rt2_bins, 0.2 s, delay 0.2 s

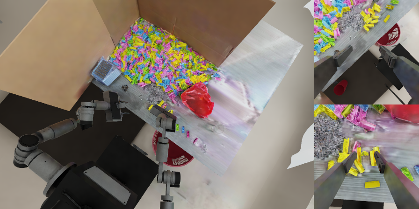R 551 -14 48, 38 3 -93, 5 -100 -1, 40. L 405 189 179, 29 -29 -91, -71 -71 0, 60. Camera 391 -46 1232, 13 9 -99, 57 -82 0

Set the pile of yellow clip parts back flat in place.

0 128 128 127 128 129 128 233 128 128 128 128 128 128 88
